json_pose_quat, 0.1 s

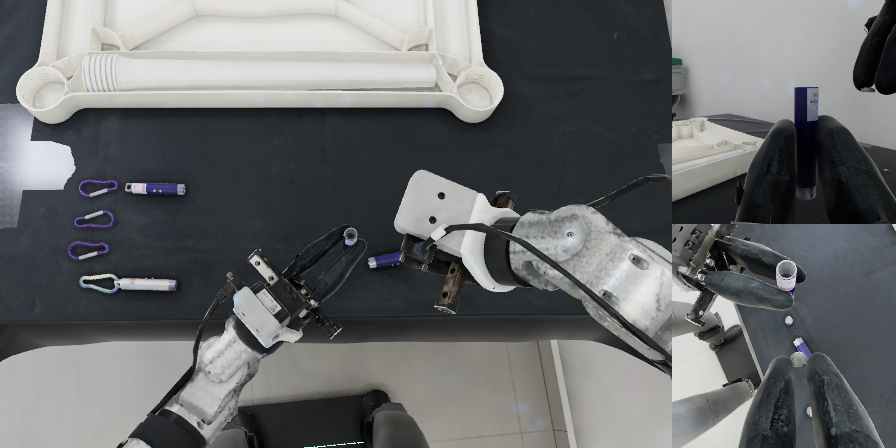R 266 -109 167, 26 51 -82, 90 -44 1, 7. L 284 -47 136, 56 -75 36, -80 -59 1, 12. Camera 149 -8 719, 26 -5 -96, -11 -99 3
{"right": {"position": [0.266, -0.109, 0.167], "rotation": [0.157, -0.809, -0.505, -0.256], "gripper": 0.007}, "left": {"position": [0.284, -0.047, 0.136], "rotation": [0.374, 0.508, -0.252, 0.734], "gripper": 0.012}}

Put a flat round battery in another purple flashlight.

{"right": {"position": [0.268, -0.100, 0.171], "rotation": [0.160, -0.808, -0.509, -0.252], "gripper": 0.004}, "left": {"position": [0.277, -0.050, 0.133], "rotation": [0.381, 0.508, -0.254, 0.730], "gripper": 0.000}}
